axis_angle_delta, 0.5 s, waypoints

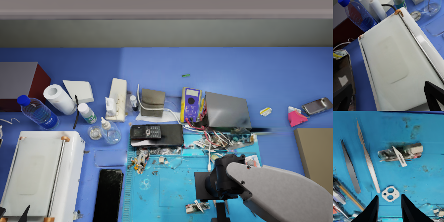R 423 -96 75, -5 6 -100, -4 100 6, 28. L 379 391 187, 77 1 -64, -33 -84 -42, 89. Camera 357 22 743, 42 0 -91, 1 -100 0

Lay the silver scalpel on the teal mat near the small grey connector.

right position: -1.6 -2.9 -1.2; rotation: -0.24 -0.29 0.93 12.6; gripper: 2.9
left position: 0.0 0.0 -0.1; rotation: 0.39 -0.74 0.55 0.3
